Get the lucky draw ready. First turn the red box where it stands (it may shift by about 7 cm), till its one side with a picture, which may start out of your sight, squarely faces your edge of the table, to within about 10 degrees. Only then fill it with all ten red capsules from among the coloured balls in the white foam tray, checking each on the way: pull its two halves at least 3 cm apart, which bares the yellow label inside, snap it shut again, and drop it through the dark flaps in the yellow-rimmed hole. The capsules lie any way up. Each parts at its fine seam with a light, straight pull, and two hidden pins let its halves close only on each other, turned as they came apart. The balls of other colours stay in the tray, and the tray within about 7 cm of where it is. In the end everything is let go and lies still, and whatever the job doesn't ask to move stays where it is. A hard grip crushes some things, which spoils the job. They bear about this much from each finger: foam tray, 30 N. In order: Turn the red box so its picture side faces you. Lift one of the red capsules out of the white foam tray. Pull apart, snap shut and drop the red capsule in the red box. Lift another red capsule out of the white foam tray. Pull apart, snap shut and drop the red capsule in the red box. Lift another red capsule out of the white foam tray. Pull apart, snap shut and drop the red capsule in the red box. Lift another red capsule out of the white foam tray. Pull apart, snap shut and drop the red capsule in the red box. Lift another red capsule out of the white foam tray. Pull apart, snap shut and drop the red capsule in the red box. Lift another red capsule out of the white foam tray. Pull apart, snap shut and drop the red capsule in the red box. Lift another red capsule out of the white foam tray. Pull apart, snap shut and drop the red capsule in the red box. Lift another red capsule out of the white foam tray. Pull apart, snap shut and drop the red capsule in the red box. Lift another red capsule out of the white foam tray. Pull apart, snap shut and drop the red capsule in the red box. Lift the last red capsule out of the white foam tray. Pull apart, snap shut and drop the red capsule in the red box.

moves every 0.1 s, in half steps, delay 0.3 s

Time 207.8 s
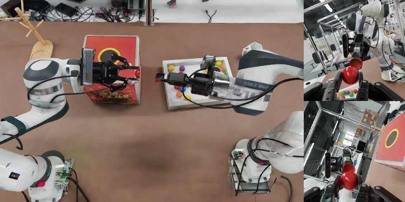C567 R505639330403507522514593534034e654591256 L489639333600505502500533406033e371587235

L506500500
L507502502
L507502502
L507502502
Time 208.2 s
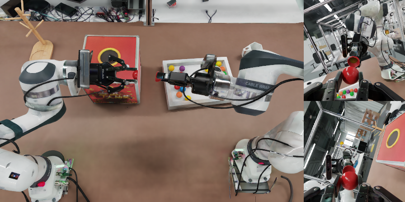C567 R506639330403506521513593533034e654591256 L488639331600506502500535406033e370588233

L505502505
L505502505
L505502505
L505502505
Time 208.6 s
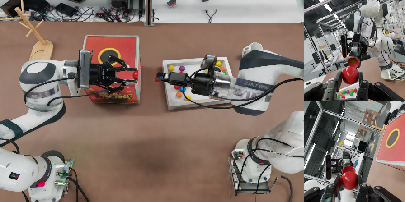C567 R506639330402506521513593533034e654591256 L488639331600506502500534406033e370588233

R488496493499492504490 L517498496499508496490
R477492483500484508490 L531492484500516492490
R466494482501480510490 L542490479499520488490
R462498487498482509490 L546488478501520487490
R465508499497488505490 L538494488501514489490
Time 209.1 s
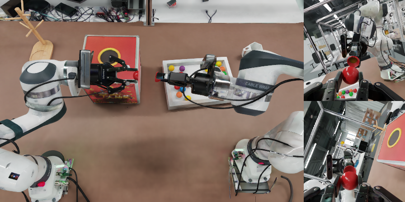C567 R505638329402504520511593534034e654591256 L489639330600506501499534406033e370588234

R467514506498494500490 L529494493502510491490
R472516511 L520494497504506493490
R475512515 L512492497505504495490
R477508514 L507492496505504495490
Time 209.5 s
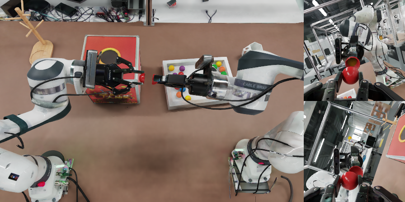C567 R502635325401499512503594535034e654590257 L494638328600503493493532406033e371587239

R477506516 L505492495505502495490
R479506516 L504494493505502495490
R479506516 L504494493505502495490
R479508516 L503496495503502495490
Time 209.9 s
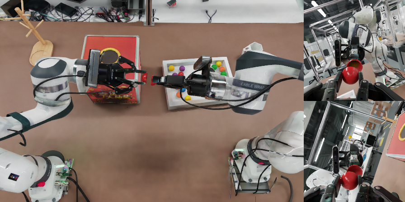C567 R501636325401499511502594534034e653590257 L496638328600502492492532406033e372586241

R484510510 L503498497
R489510505
R494506500
R500500494
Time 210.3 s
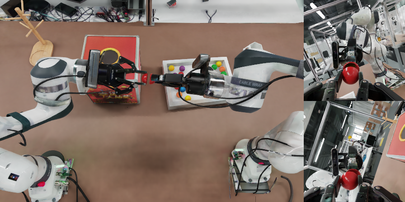C567 R500636327401499511503594534034e651589259 L496637327600501491491534406033e372586241

R499494490
R501494489
R502494491
R502494491
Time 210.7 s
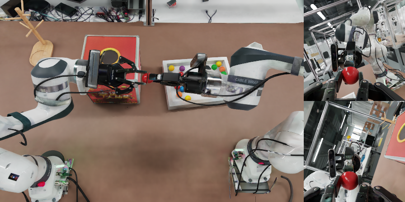C567 R498638328401500511504594534034e649588261 L496637327600500491492534406033e372586241

R502494491
R502494493
R502494493
R503494495
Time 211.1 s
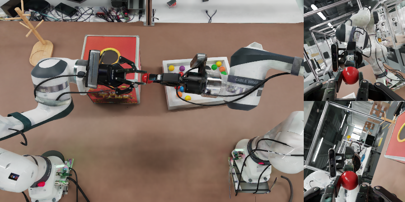C567 R498638328401500511504594534034e649588261 L496637327600500491492534406033e372586241

R503496497
hold
hold
hold
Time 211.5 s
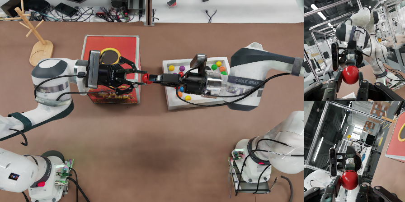C567 R498637327401500511504594535034e650588261 L496638327600500491492534406033e372586241

R502498500
hold
R495498497498498500490 L507498496
R488498495 L513496493500502500490
R484496494 L518496491
R480496493498496500490 L522496488
R480496493 L520496491
R483498496 L516498496
R481498497 L515498494
R481498497 L515498494
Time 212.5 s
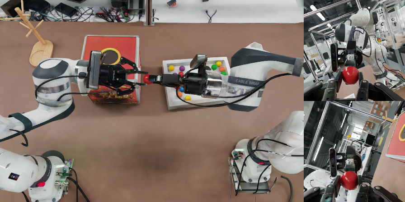C567 R498637326401500510503594535034e650588261 L497637326600499490491535407033e373586241

R481498497 L515498494
R481498497 L515498494
R481498497 L515498494
R481498497 L515498494
R481498497 L515498494
R481498497 L515498494
R481498497 L515498494
R481498497 L515498494
R481498497 L515498494
R481498497498496500517 L515498494
R481498497498496500517 L515498494
R481498497498496500517 L515498494
R483500498498496500512 L514498497
R489512507 L504500507
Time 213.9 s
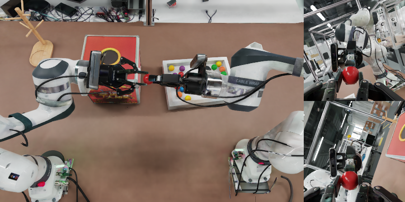C567 R498637326401500510503594535036e650588261 L497637326600499490491535407033e373586241

R495518514 L496504516
R497516513 L495504514
R501510512 L494502510
R503502512 L496498507
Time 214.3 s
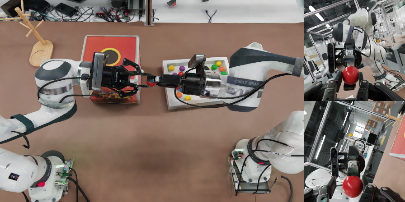C567 R496635324400499508502593536051e649588261 L500636324599499489490535407033e373586241

R507498511 L497496503
R506496507 L498498499
R519496501 L491498496
R532496498 L483500498
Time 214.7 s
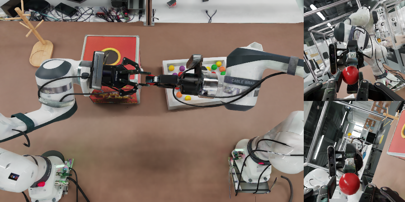C567 R495637325400500508503594534051e648587263 L499637326600499491491534406033e373586242

R566506500503498497500 L465504507500500506490
R598516504504496493500 L448508513499500511490
R629542521510490481500 L430516532495496528490
R645560533515484471500 L418520550492490541490
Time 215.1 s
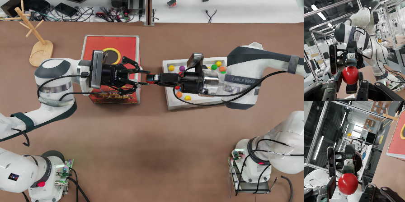C567 R496637327400500508503594534051e648588263 L499637327600499491492533406033e373586242

R649580549520478464500 L411520570491484554490
R644592556523476459500 L410518583491482562490
R636604563522474457500 L411520587490480566490
R628608564524472455500 L414524592488478567490
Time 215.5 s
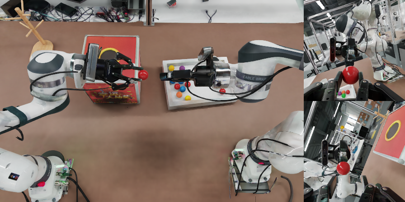C567 R511645334401515502514590540051e654589261 L491640334599512493490527404033e372586242

R623610568523470453500 L415532596488478567490
R614614574523470451500 L418542599486480567490
R606614583522470449500 L418558608485482564490
R601612588522468449500 L419568618485482562490
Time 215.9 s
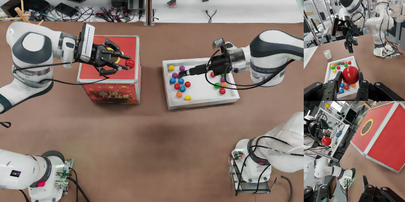C567 R532661345408539492529579555051e656590261 L478643348590544501493518402033e373586241

R597612591522466449500 L417576626484482560490
R598612593525464450500 L417578628484484558490
R600612592525462452500 L423576619483486554490
R600612592525462452500 L429574609484486551490
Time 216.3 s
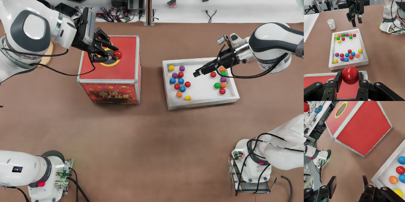C567 R552678358425565487541561568051e649587267 L465650362570571507499510400033e377585248

R602610594525462452500 L446574578486490541490
R601610596527462452500 L461574549488494532490
R601610596527460452500 L474574521489496521490
R598610595525460450500 L479572505492498518490
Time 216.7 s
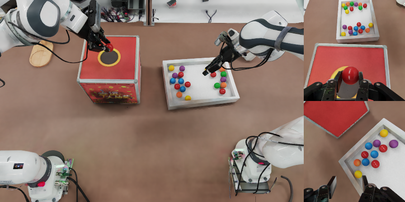C567 R571696371450585486545540580051e639585279 L453661380548588507507505400033e379586265

R594610592523460453500 L481556499495498514490
R587610589522462455500 L483544496497500513490
R563608571518468466500 L482528492499500511490
R542606553512474474500 L482518492500500508490
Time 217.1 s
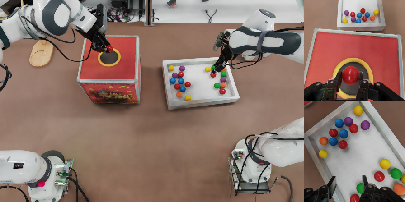C567 R590713386478597492539517590051e631586292 L451672385539592504510500400033e379587275

R516584531507482486500 L479510491500500508490
R499562519505488495500 L479508491500500508490
R488532511504492499500 L479508491500500508490
R485510506502492501500 L479508491500500508490
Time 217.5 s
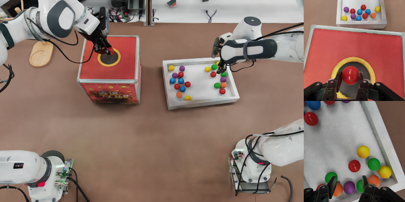C567 R602729396499600498529502596051e625589305 L452676386538593503510499401033e380588277

R484496502503492503500 L481506490500500506490
R482490502503492503500 L483504492
R484492500503492503500 L488500493
R483492498501492504500 L492498492
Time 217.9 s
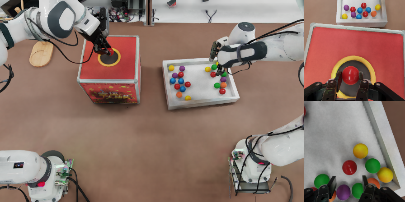C567 R604736397501600499528501596051e621592311 L451676386536593503510500401033e380588277

R485494498501492504500 L496494493
R489494497 L498494492
R495494497 L499494494
R497494497 L499498494
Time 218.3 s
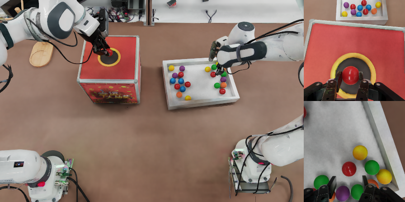C567 R602736398501600500526500596051e621592311 L449677386535594503510500401033e379588277

R499494496
R499494496
R499496496
R499498494
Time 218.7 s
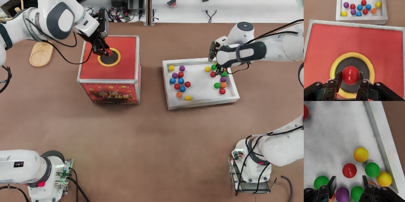C567 R602736398501600500524500597051e621592311 L449677385534594504510500401033e379588276

R500500494
R500502492
R502502493
R502502493
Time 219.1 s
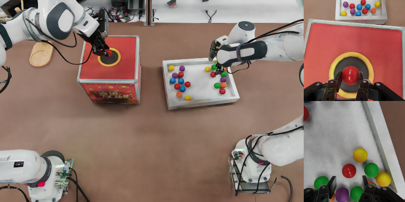C567 R601735398499600500524500597051e622592311 L449677384534594503510500401033e379588276

R501500496
hold
hold
hold
hold
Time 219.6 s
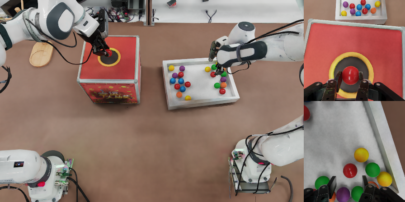C567 R601735398499600500524500597051e622592311 L449677384534594503510500401033e379588276

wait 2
R500510498 L500500502500500500518
R500518498 L500500502500500500518
R498536499 L500500502500500500518
R497550503 L500500502500500500512
R496562507
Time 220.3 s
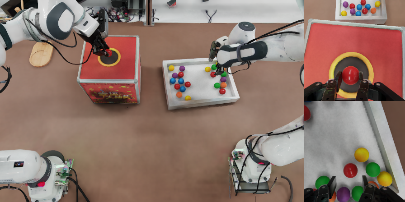C567 R601735397499600500525500597051e622592311 L449677384534594503510500401036e379588276

R497570511
R500564515
R500556516
R501540518
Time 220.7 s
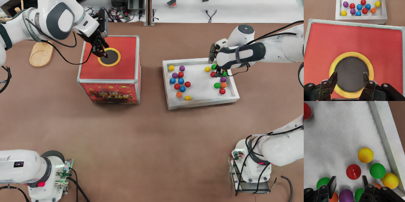C567 R601739395499600499525501597051e621592312 L449677384534594504510500401052e379588276

R499528519
R499520521
R499518521
R499516519
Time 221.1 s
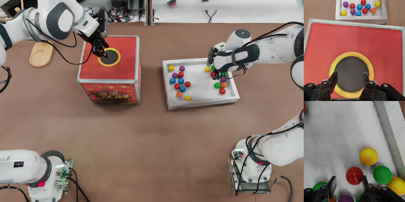C567 R601745395499600499525501597051e619594316 L449677384534594504510500401052e379588276

R498514515
R499510511
R498506507
hold
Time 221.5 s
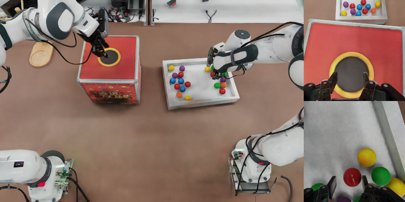C567 R601746396499600500525500597051e618595317 L449677385534594504510500401052e379588276

hold
R501494498
R501494496
R501494496
